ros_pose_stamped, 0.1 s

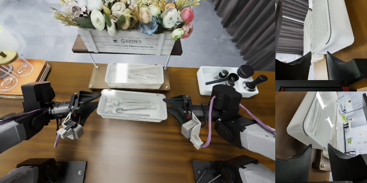R 235 -109 99, 14 96 -24, 51 14 85, 37. L 253 160 116, 21 -95 -23, -45 12 -88, 37. Camera 63 4 546, 46 0 -89, 0 -100 0
right_pose: {position: {x: 0.2352, y: -0.1091, z: 0.0986}, orientation: {x: -0.250, y: -0.746, z: -0.607, w: 0.109}}
right_gripper: {position: 0.0372}
left_pose: {position: {x: 0.2528, y: 0.1600, z: 0.1156}, orientation: {x: 0.249, y: -0.744, z: 0.616, w: 0.067}}
left_gripper: {position: 0.0369}

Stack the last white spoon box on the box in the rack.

right_pose: {position: {x: 0.2459, y: -0.1040, z: 0.1722}, orientation: {x: -0.208, y: -0.740, z: -0.635, w: 0.080}}
right_gripper: {position: 0.0361}
left_pose: {position: {x: 0.2511, y: 0.1500, z: 0.1707}, orientation: {x: 0.215, y: -0.741, z: 0.632, w: 0.076}}
left_gripper: {position: 0.0362}
